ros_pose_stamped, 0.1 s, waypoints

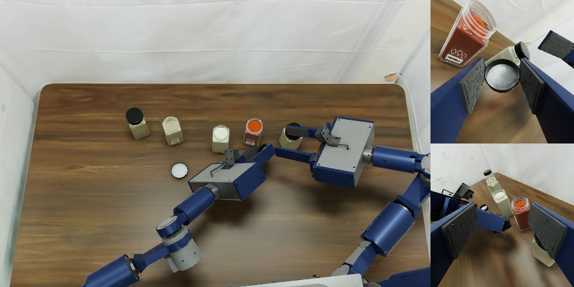R 403 -157 154, 39 83 -40, 79 -52 -32, 61. L 403 -106 95, 57 -71 -42, -26 -63 73, 40. Camera 64 37 1205, 32 -3 -95, -10 -99 0
right_pose: {position: {x: 0.4032, y: -0.1566, z: 0.1536}, orientation: {x: -0.774, y: -0.318, z: -0.402, w: 0.371}}
right_gripper: {position: 0.0608}
left_pose: {position: {x: 0.4025, y: -0.1063, z: 0.0954}, orientation: {x: 0.841, y: 0.016, z: 0.328, w: 0.430}}
left_gripper: {position: 0.0398}

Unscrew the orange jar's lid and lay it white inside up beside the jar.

right_pose: {position: {x: 0.4035, y: -0.1609, z: 0.1519}, orientation: {x: -0.839, y: -0.275, z: -0.338, w: 0.325}}
right_gripper: {position: 0.0611}
left_pose: {position: {x: 0.3935, y: -0.1102, z: 0.0776}, orientation: {x: 0.866, y: -0.042, z: 0.357, w: 0.347}}
left_gripper: {position: 0.0000}
